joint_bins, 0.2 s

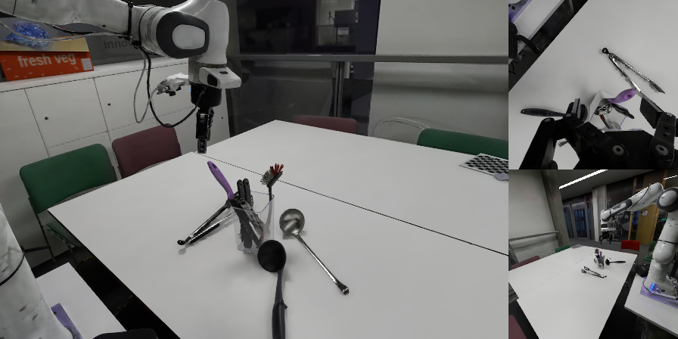R joints -4 -8 -4 -119 7 104 37, 483 -31 359, -11 13 -99, 71 70 1, 88. Camera 28 -656 639, 65 64 -42, 68 -73 -6

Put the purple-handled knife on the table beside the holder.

128 134 129 130 130 137 152 255
